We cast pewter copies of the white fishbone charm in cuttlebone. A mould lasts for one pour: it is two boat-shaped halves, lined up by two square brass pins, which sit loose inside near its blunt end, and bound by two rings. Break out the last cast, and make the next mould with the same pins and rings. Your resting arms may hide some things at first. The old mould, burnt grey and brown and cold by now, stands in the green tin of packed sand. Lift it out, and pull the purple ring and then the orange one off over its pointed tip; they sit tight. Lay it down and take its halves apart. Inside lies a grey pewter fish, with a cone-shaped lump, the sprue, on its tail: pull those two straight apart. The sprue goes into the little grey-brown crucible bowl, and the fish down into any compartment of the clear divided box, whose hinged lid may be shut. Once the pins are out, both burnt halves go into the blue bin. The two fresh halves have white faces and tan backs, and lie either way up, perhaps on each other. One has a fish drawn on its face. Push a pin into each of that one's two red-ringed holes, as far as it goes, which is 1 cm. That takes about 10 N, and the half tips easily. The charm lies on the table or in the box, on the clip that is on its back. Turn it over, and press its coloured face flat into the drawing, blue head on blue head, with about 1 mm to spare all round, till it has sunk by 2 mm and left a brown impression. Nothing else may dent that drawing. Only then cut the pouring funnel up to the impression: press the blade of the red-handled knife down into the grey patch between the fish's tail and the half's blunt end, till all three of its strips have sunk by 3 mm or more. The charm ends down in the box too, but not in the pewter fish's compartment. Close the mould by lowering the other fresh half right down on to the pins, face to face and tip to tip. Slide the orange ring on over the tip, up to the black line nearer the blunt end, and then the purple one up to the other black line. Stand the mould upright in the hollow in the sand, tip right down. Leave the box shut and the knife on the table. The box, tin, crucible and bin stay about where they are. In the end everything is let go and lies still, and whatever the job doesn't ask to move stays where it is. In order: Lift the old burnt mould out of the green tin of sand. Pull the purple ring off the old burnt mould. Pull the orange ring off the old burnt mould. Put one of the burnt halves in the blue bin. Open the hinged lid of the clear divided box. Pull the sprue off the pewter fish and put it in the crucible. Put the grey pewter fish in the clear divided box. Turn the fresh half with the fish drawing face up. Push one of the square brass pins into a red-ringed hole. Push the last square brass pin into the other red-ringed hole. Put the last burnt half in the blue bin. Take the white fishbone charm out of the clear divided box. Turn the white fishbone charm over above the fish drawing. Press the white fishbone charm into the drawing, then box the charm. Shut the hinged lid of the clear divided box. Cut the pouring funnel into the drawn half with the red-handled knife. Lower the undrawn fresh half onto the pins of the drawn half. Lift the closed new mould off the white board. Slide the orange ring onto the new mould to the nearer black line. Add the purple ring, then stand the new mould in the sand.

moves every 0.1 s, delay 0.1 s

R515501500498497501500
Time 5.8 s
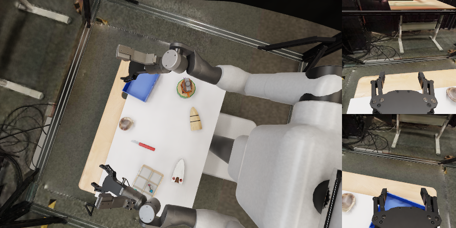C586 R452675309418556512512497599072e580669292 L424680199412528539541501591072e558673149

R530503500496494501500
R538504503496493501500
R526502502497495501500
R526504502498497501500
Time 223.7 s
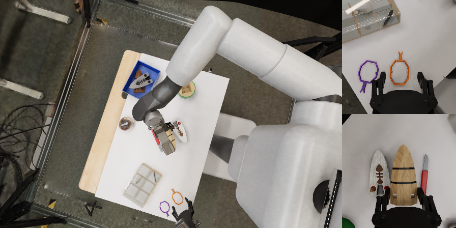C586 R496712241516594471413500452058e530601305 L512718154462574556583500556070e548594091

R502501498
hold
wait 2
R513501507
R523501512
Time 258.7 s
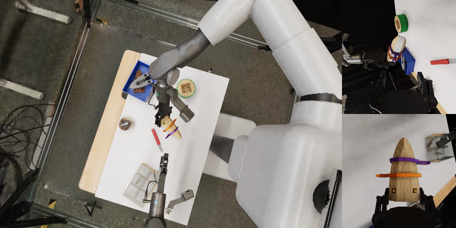C586 R495693256489582443446447435059e561604335 L496686218512536592478592467068e531625101

R513494519509495515490
R513494519509495515490
R512494520510495515490
R512494520510495515490
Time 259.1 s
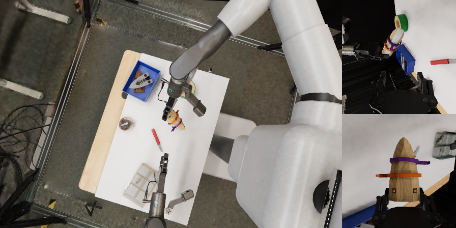C586 R499692263476585452461447425059e572602339 L496686218512536592478592467068e531625101

R512494519509495516490e540503509
R513494519509495516490e542505507
R514495518509495515490
R513494518509495515490
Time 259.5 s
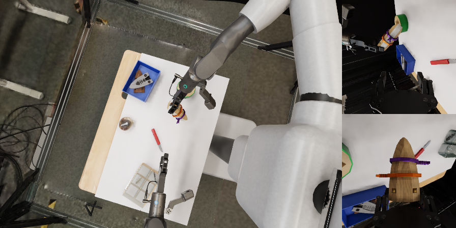C586 R504689273458583463482452414058e590602342 L496686218512536592478592467068e531625101

R513496519509496514490
R513496519509496515490
R514496519509496515490
R515496519509496514490
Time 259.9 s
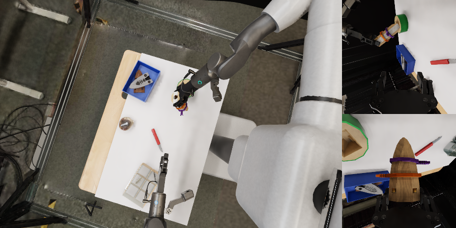C586 R508687281442576471498463407058e606602341 L496686218512536592478592467068e531625101

R514496519509496514490
R514496520509495515490
R515497520509496514490
R515498521510497514490
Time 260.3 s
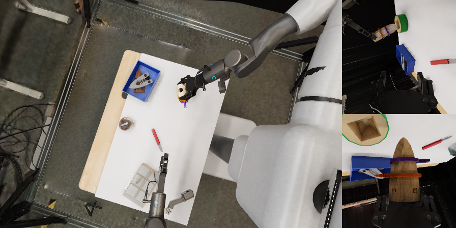C586 R512684288430566475511475404058e621601337 L496686218512536592478592467068e531625101

R514498519511498512490
R513499516510499508490
R510499512509500506490e507489496
R505499507505500504490e500491499
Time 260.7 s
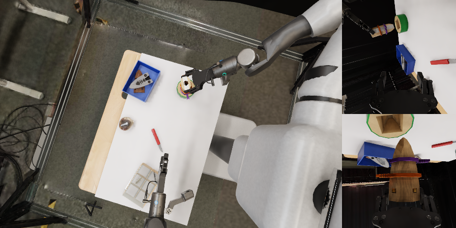C586 R517683295419556482517493402058e630598333 L496686218512536592478592467068e531625101

R504504503503500501490
R502505503502500502490
R502508503502500502490
R502509504
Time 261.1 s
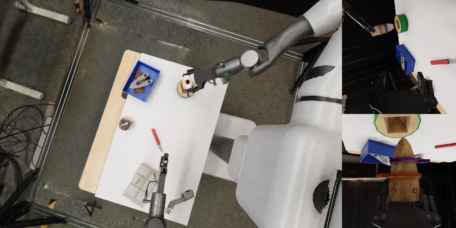C586 R518684296418555484518497402058e629597333 L496686218512536592478592467068e531625101

R502508503502500501490
R502507504503500502490
R502506503
R502504502
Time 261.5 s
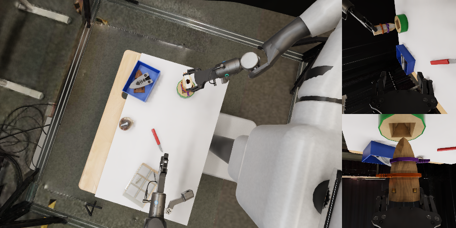C586 R519687297417554485518500402058e627597334 L496686218512536592478592467068e531625101

hold
hold
hold
hold
hold
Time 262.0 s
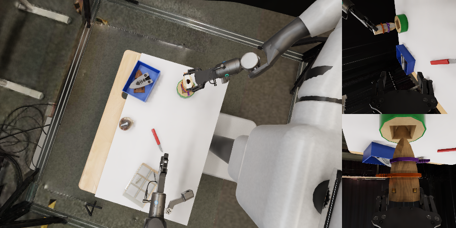C586 R519687297417554485518500402058e627598335 L496686218512536592478592467068e531625101

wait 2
R501507501
R502513501499499502490
R503511501
R503512501
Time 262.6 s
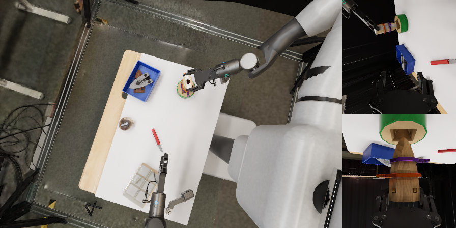C586 R520691298416552484518500402058e624599336 L496686218512536592478592467068e531625101

R501510500
R501511500
R500506500e490501504
R500506499
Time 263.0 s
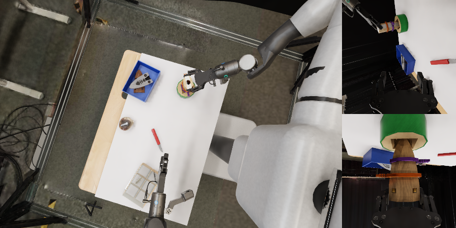C586 R520694298416553484519499402058e620600337 L496686218512536592478592467068e531625101

R500506500
R500507501
R500508500
R500506500
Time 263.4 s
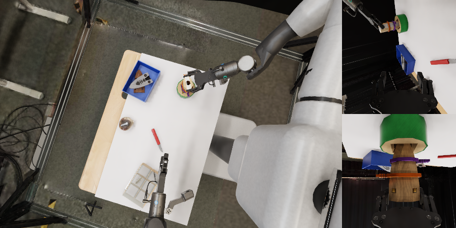C586 R520697298416552484518500402058e618600339 L496686218512536592478592467068e531625101

R501503500
hold
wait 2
R500502500
R500504500
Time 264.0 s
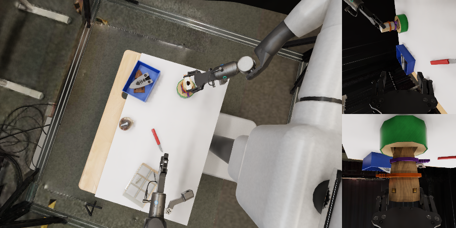C586 R520697298416552484518499402058e616601339 L496686218512536592478592467068e531625101

R500505500
R500505500
R500505500
R500505500
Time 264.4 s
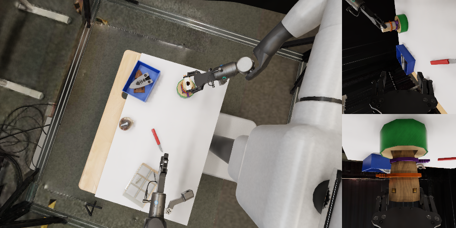C586 R520699298416552484518499402058e614602340 L496686218512536592478592467068e531625101

R500505500
R500505500
R501506500
R500500500
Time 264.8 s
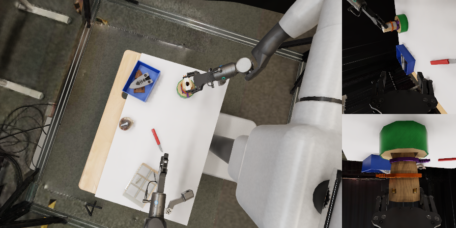C586 R519700298416551484519499402059e613603340 L496686218512536592478592467068e531625101

R500500500500500500490
hold
hold
hold
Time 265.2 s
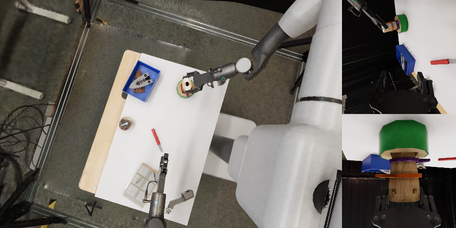C586 R519700298416551484519499402058e613603340 L496686218512536592478592467068e531625101

hold
R500501500500500500515
R500501500500500500515
R501501500500500500513
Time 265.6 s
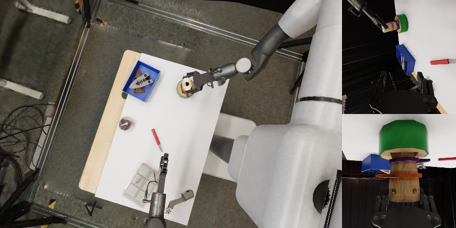C586 R519700298416551484519499402069e613603340 L496686218512536592478592467068e531625101

hold
hold
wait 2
R511490502
R522480505
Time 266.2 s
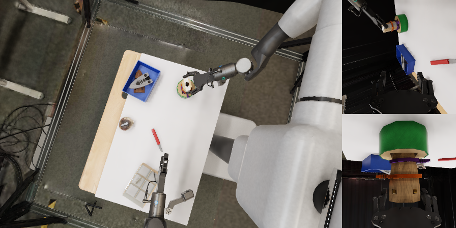C586 R520699298415551483519500402072e616601339 L496686218512536592478592467068e531625101

R527475506
R526474505
R515484503
R504494502e503492498
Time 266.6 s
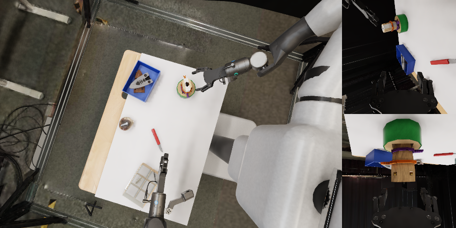C586 R530691300416551484518499402072e628594334 L496686218512536592478592467068e531625101

Re496497502
R499499498
hold
R499499499
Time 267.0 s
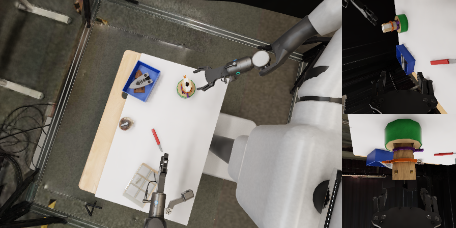C586 R530691300416551484518499402072e629592333 L496686218512536592478592467068e531625101

hold
hold
hold
hold
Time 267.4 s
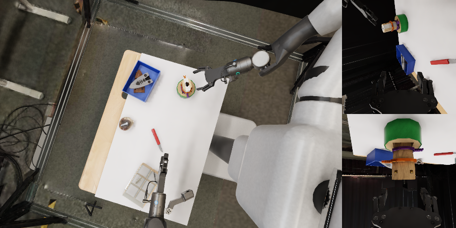C586 R530691300416551484518499402072e629592333 L496686218512536592478592467068e531625101

hold
hold
hold
hold
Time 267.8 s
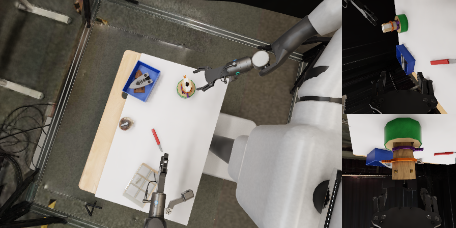C586 R530690300416551484518499402072e628592333 L496686218512536592478592467068e531625101

hold
hold
hold
hold
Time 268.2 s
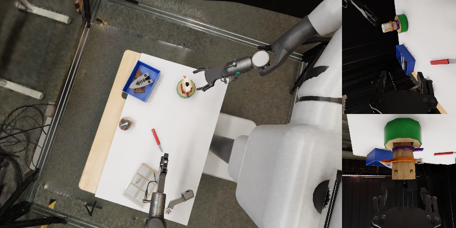C586 R530690300416551484518499402072e628592333 L496686218512536592478592467068e531625101

done
